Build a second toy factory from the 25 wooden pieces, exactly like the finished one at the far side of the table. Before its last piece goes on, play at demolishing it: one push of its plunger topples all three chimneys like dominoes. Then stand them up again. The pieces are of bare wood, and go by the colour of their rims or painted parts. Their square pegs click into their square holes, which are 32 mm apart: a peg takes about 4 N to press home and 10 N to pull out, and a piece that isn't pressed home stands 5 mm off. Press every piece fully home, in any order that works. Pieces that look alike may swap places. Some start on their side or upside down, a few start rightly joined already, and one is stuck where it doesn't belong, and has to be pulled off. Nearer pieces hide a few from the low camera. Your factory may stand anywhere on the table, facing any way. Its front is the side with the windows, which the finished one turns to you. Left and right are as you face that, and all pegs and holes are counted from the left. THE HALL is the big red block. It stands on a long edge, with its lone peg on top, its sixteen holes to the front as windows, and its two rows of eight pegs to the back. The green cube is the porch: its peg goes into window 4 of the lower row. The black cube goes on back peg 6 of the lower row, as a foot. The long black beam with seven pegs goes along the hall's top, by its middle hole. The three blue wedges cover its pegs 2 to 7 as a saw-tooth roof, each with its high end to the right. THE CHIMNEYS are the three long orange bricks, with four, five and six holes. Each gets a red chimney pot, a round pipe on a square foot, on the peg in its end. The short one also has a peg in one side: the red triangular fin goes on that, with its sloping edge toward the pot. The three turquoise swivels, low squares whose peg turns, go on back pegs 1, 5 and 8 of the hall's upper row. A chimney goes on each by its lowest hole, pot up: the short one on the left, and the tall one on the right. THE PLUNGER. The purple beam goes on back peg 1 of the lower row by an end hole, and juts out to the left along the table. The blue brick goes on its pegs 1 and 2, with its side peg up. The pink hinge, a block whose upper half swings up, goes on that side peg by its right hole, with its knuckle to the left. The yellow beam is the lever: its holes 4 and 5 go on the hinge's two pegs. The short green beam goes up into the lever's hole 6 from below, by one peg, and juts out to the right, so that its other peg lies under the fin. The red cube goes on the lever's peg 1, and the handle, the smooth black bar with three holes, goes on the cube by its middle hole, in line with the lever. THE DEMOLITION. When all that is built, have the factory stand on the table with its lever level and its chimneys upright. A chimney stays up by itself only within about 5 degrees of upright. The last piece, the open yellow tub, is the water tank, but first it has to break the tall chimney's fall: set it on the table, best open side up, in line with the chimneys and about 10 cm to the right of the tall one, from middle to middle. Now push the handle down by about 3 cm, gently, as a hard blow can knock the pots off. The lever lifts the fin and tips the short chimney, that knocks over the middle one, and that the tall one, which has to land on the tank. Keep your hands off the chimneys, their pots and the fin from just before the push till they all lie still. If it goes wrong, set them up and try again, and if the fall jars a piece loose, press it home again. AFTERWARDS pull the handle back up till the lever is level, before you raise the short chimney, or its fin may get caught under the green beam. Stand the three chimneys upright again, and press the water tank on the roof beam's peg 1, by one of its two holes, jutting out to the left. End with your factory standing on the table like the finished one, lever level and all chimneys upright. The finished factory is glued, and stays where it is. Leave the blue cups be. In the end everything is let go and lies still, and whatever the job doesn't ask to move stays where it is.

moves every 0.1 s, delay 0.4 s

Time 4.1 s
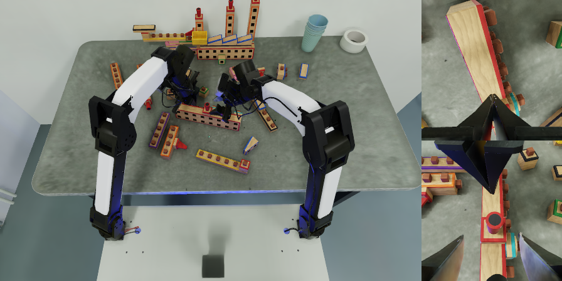C561 R499681386431571517524500597052 L484684391526596508545481587000

R479522508499500500500 L499514501
R480520510 L500512502
R488512509 L501506502502500500500
R496505506 L498506499501500502500
R500500505 L495510496499500503500
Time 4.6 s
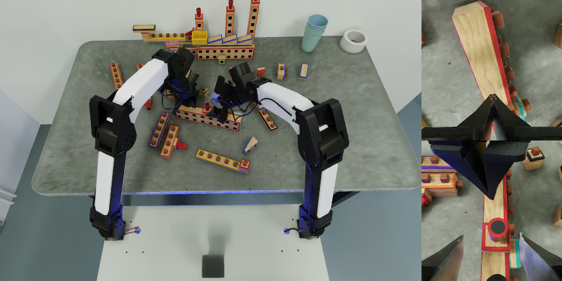C561 R495686386431571515522501598052 L483688390525597507545483587000

R501500504 L495509497498500503500
R501501503 L495513496497500504500
R501501503 L493516494496500505500
R502501503 L492518494496500506500
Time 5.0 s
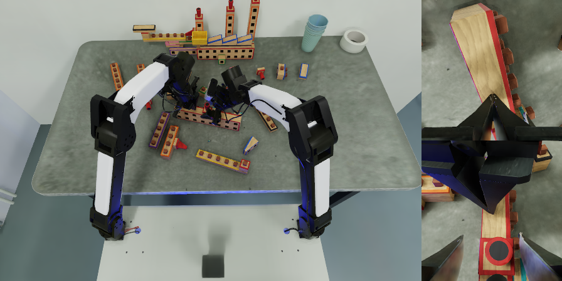C561 R490690388431571514522501598052 L483690390525597508545482587000

R501501502 L492518494496500506500
L491520492495500507500
L490523491494500507500
L488525490494500508500
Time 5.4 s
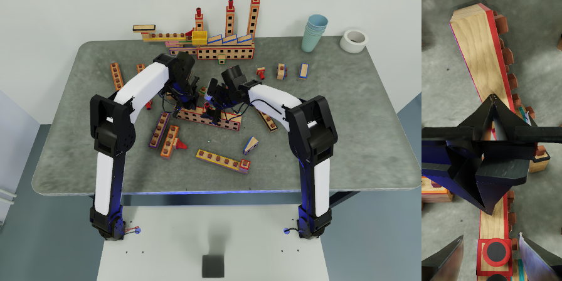C561 R490690388431571515522501598052 L483690390525597508545482587000

L488527489493500509500
L488527490493500509500
L488526490493500509500
L487526490494500508500
R500500499500500500460 L487526490494500508500
R500500499500500500460 L488526490494500508500
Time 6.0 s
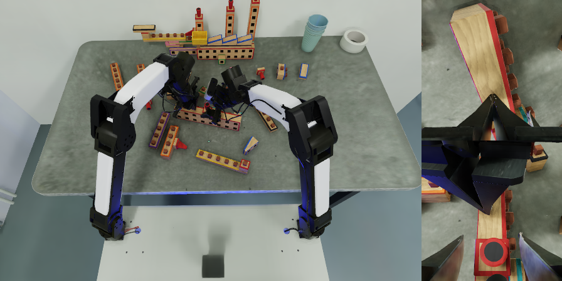C561 R490690389431571516523500597052 L483690390524597507545482587000

R501500500500500500462 L488526490493500509500
R501500499500500500470 L488526490493500509500
R500500499500500500470 L488526490494500508500
R500500499500500500470 L488526490494500508500
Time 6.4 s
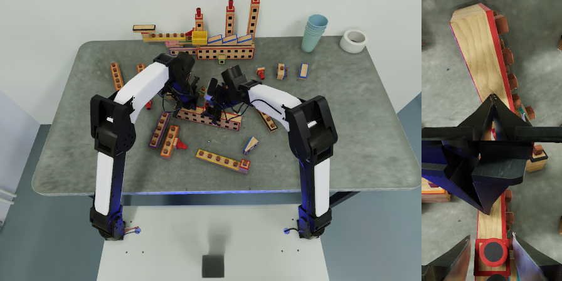C561 R490690389431571516523500597039 L483690390524597507545482587000

L488526490494500508500
L488526490494500508500
L488526490494500508500
L488526490493500509500
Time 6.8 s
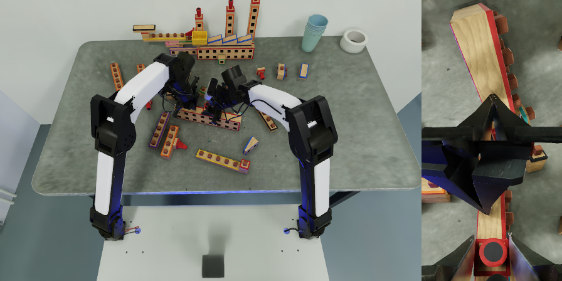C561 R490690389431571516523500597031 L483690390524597507545482587000

L488526490493500509500
L488526490494500508500
L488526490494500508500
L488526490494500508500
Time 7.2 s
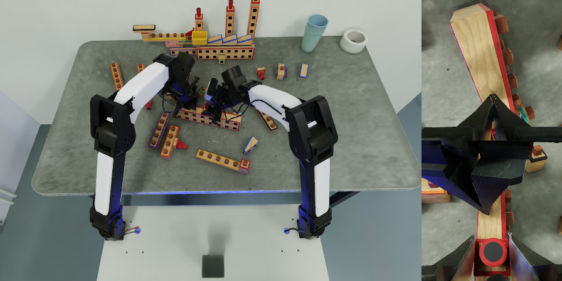C561 R490690389431571516523500597031 L483690390524597507545482587000

L488526490493500508500
L488526490493500509500
R499495501501500501490 L488526490494500509500
R496490503502499503490 L488526490494500508500
